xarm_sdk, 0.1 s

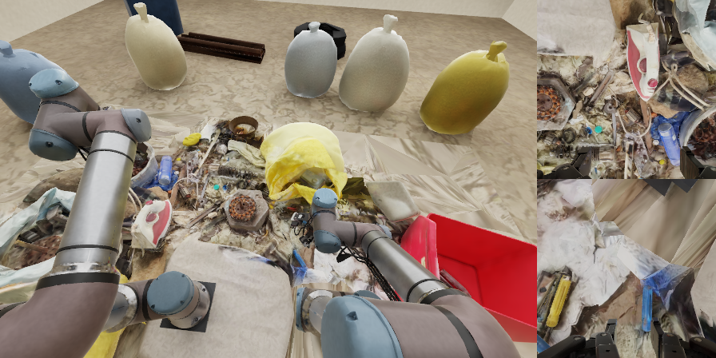R 268 -162 155, -7 -2 -100, -62 79 3, 37. L 375 505 497, 25 -2 -97, 7 100 0, 88. Camera -117 4 1051, 62 4 -78, 9 -100 2
right.set_servo_cartesian([267.6, -161.8, 155.5, 178.3, -3.8, -141.9])
right.set_gripper_position(361)
left.set_servo_cartesian([374.8, 505.3, 497.1, 180.0, 14.6, 176.2])
left.set_gripper_position(850)

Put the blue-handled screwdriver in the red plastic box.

right.set_servo_cartesian([255.9, -128.1, 116.1, 179.6, -3.0, -143.0])
right.set_gripper_position(358)
left.set_servo_cartesian([374.9, 505.5, 497.1, 180.0, 14.7, 176.2])
